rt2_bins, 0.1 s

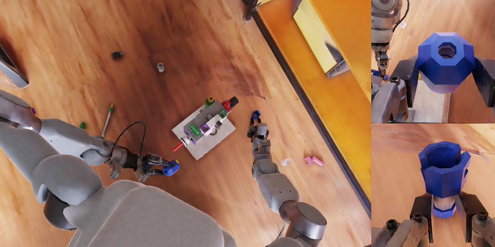R 565 -121 24, 77 39 -50, 46 -89 1, 21. L 168 99 180, 25 -85 -47, -74 15 -66, 46. Camera 122 3 1427, 19 10 -98, 46 -89 0

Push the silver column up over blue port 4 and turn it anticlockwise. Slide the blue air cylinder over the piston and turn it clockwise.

0 128 128 128 128 128 128 255 128 132 131 124 114 127 255
